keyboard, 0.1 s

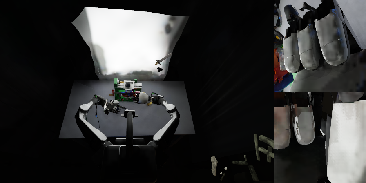R 9 1210 602, -65 70 -30, 73 68 2, 12, tips 40 92 67, 43 54 72, 26 76 4, 40 74 -8, 53 73 -26. L -111 1170 531, 85 -49 19, 51 85 -11, 88, tips 30 -132 73, 32 -18 78, 20 -73 12, 33 -72 -2, 47 -71 -16. Camera 1301, 2 86 51, 100 -2 0

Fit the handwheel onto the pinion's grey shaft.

R> r1 l1 x12 L> z6
